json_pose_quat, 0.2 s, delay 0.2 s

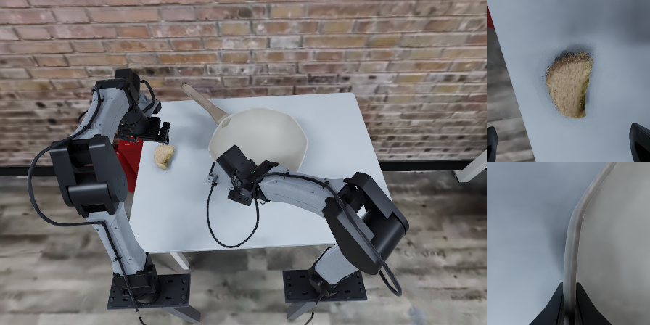R 274 -17 69, 47 17 -86, 85 -36 39, 8. L 413 253 122, 18 -4 -98, -17 -99 1, 98. Camera -138 -33 829, 54 0 -84, -3 -100 -2
{"right": {"position": [0.274, -0.017, 0.069], "rotation": [0.071, 0.785, 0.561, 0.251], "gripper": 0.008}, "left": {"position": [0.413, 0.253, 0.122], "rotation": [0.012, 0.992, -0.085, 0.089], "gripper": 0.098}}

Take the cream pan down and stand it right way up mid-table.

{"right": {"position": [0.274, -0.018, 0.068], "rotation": [0.074, 0.783, 0.566, 0.248], "gripper": 0.000}, "left": {"position": [0.405, 0.250, 0.119], "rotation": [0.010, 0.993, -0.088, 0.079]}}
